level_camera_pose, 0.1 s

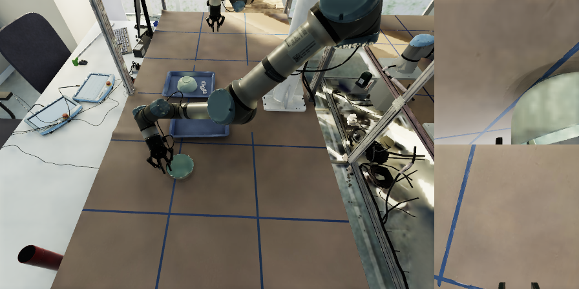R -13 822 1633, 0 100 0, 98 0 21, 30. L -241 937 531, 40 56 -73, 91 -20 36, 29. Camera 999, 0 81 59, 100 0 0
R497706658500600500598500521030 L440734383540556427591480536029

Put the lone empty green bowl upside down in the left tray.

R497705658500600500598500521030 L440736383540556428591480536000
